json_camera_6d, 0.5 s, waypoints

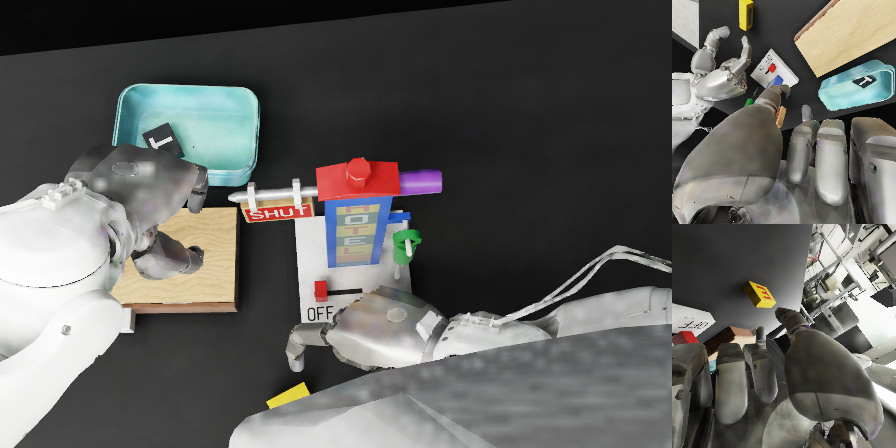R -27 166 787, -58 52 63, 47 84 -27, 29, tips -46 -77 197, -44 -114 198, -24 -79 96, -4 -83 91, 16 -88 80. L -134 5 698, 10 31 94, -8 -94 32, 33, tips -46 73 197, -44 115 197, -25 76 99, -5 79 94, 14 82 84. Camera 871, 0 -31 -95
{"right": {"position": [-0.027, 0.166, 0.787], "rotation": [0.669, -0.136, 0.730, 0.466, 0.843, -0.269], "gripper": 0.029, "thumb": [-0.046, -0.077, 0.197], "index": [-0.044, -0.114, 0.198], "middle": [-0.024, -0.079, 0.096], "ring": [-0.004, -0.083, 0.091], "little": [0.016, -0.088, 0.080]}, "left": {"position": [-0.134, 0.005, 0.698], "rotation": [-0.992, 0.105, 0.074, -0.076, -0.945, 0.319], "gripper": 0.033, "thumb": [-0.046, 0.073, 0.197], "index": [-0.044, 0.115, 0.197], "middle": [-0.025, 0.076, 0.099], "ring": [-0.005, 0.079, 0.094], "little": [0.014, 0.082, 0.084]}}

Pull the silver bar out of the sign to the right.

{"right": {"position": [-0.027, 0.167, 0.787], "rotation": [0.669, -0.131, 0.732, 0.462, 0.844, -0.272], "gripper": 0.032, "thumb": [-0.046, -0.077, 0.197], "index": [-0.044, -0.114, 0.198], "middle": [-0.024, -0.079, 0.096], "ring": [-0.004, -0.083, 0.091], "little": [0.016, -0.088, 0.080]}, "left": {"position": [-0.122, -0.016, 0.683], "rotation": [-0.992, 0.101, 0.070, -0.075, -0.946, 0.314], "gripper": 0.036, "thumb": [-0.045, 0.074, 0.197], "index": [-0.044, 0.114, 0.197], "middle": [-0.025, 0.076, 0.099], "ring": [-0.005, 0.079, 0.094], "little": [0.014, 0.082, 0.084]}}
